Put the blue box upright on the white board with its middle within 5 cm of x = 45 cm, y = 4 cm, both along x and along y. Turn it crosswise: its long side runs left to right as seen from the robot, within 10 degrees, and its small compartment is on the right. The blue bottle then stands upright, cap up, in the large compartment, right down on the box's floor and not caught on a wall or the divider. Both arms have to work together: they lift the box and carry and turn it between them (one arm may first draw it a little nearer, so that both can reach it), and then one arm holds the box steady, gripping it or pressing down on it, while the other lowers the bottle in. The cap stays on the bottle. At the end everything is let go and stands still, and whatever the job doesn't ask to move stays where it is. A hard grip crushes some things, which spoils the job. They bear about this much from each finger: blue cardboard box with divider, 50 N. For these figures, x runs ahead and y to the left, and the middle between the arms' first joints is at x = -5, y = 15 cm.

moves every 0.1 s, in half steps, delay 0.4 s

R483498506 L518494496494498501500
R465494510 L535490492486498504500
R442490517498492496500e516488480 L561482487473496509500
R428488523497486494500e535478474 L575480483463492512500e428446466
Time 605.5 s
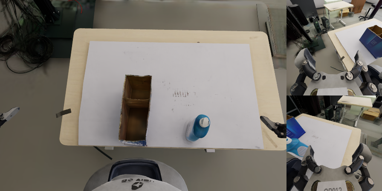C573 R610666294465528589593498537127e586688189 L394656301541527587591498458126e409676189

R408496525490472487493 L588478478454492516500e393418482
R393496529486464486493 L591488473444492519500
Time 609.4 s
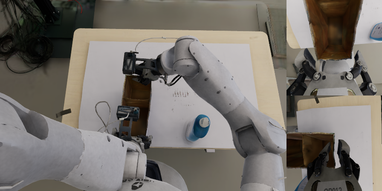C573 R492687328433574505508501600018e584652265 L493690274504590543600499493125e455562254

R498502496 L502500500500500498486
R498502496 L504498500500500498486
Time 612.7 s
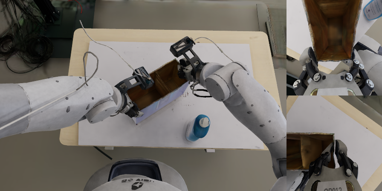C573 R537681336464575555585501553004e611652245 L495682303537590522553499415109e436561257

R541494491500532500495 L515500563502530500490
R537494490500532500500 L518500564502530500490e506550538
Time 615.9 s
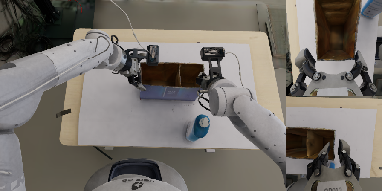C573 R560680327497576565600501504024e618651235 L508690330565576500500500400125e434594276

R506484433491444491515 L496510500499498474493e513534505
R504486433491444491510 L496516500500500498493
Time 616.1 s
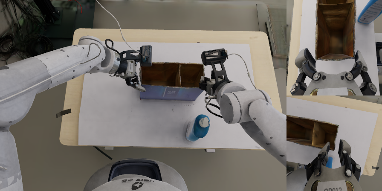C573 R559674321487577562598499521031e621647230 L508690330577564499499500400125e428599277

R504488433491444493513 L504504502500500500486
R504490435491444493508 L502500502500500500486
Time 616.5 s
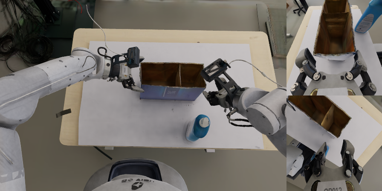C573 R558670307468582547580497560050e627639220 L508691330590543500500499400122e426609278

R503488443493456495500 L500504498500502502486
R504492447496468496500 L498502500500500502493
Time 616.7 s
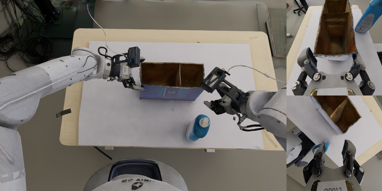C573 R558669300461584537565497576057e629636217 L508690330591542500500499400113e427609278

R503494457498482498500 L498502500500500500493
R502496464498492498500 L498500500500500500493e526490501
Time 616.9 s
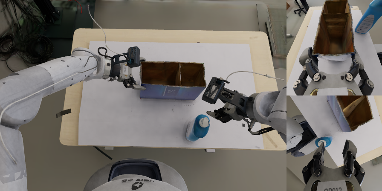C573 R559668293456587524548499588061e629635216 L508690330591542500501499400109e428608278

R497500478 Le526490501
R497502490
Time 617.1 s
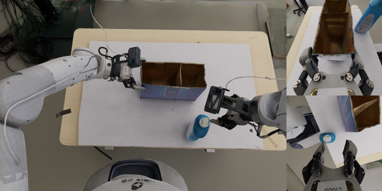C573 R559667287455588516534500594062e629634215 L508690330591542500500499400109e430607278

R498502496
R498502498
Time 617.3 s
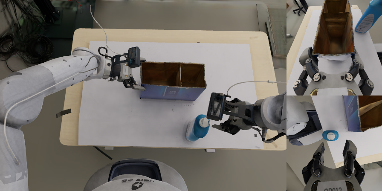C573 R559666283455588513530501595062e630632213 L508690330591542500500499400109e430607278

R498502498
hold
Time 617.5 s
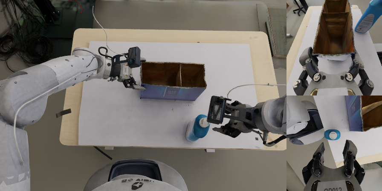C573 R559666282455588513529501596062e630631211 L508690330591543499500499400109e432606279

hold
hold
hold
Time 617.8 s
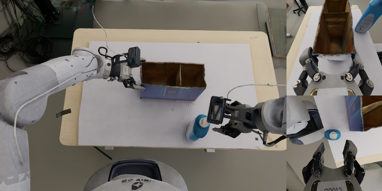C573 R559666282455588513529501596062e630631211 L508690330591542500500499400109e432606279

R488522499
R476544501
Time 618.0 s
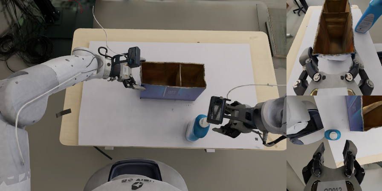C573 R559666281455588512529501596062e630631211 L508690330590543500500499400109e433606279

R471554497498500500490
R474550499498500500490
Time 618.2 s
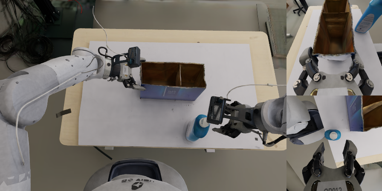C573 R559666281455588512529501596062e630631211 L508690330590543500500499400109e433606279

R480540500500500500487
R484530500500500500493
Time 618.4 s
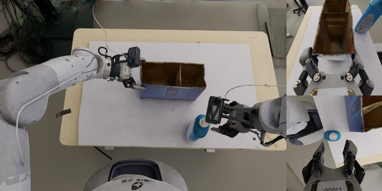C573 R558668282455588513529501596062e630631212 L508691330590543500500499400109e433606279

R492516499498500500486
R496506498498500500489
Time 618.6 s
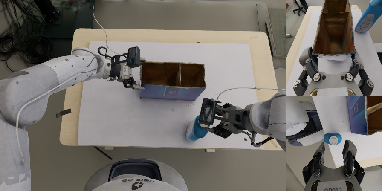C573 R555674282455588513529501596056e630633213 L508691330590543500500499400109e433606279

R500500502500500500460
R502496502500500500462
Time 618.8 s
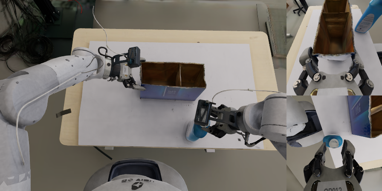C573 R553677282455588513529501596049e630634213 L508691330590543500500499400109e433606279

R502498502500500500467
R502498502502500500467
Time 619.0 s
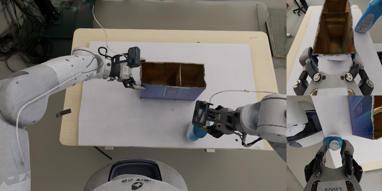C573 R552678282455588513529501596040e629635214 L508691330590543500500499400109e433606279

R500498504502500500467
hold
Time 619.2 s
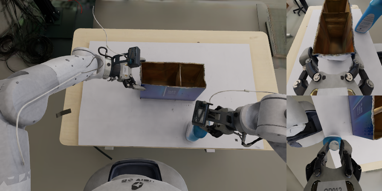C573 R552678282455588512529501596033e629635214 L508691330590543500500499400109e433606279

hold
hold
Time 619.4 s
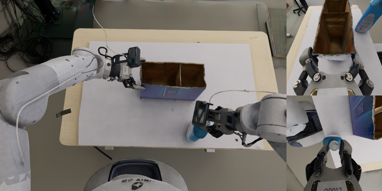C573 R552678282454588512529502596033e629635214 L508691330590543500500499400109e433606279

hold
R500480502
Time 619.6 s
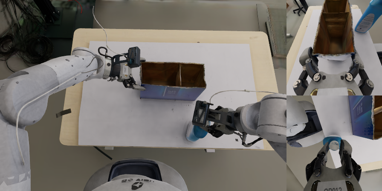C573 R552678282455588512529501596033e629635214 L508691330590543500500499400109e433606279

R500462500
R500440502502502500490
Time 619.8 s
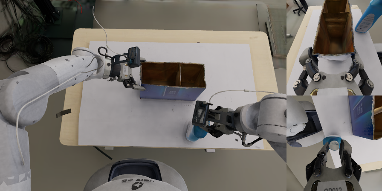C573 R552678282455588512529501596033e629635214 L508691330590543500500499400109e433606279

R500428504
R497408508502516500490
R497394510502530502490
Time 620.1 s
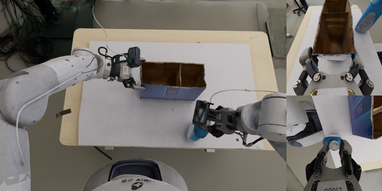C573 R552676282455588512529502596033e629635215 L508691330590543500500499400109e433606279

R494396515504540500490
R494404519504548498490
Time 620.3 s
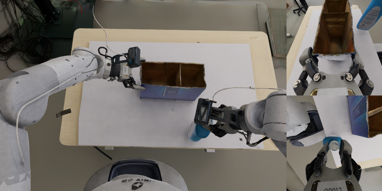C573 R553670282455589512529502596033e629635216 L508691330590543500500499400109e433606279

R483408528502552498490
R476406539504554498490e483408546
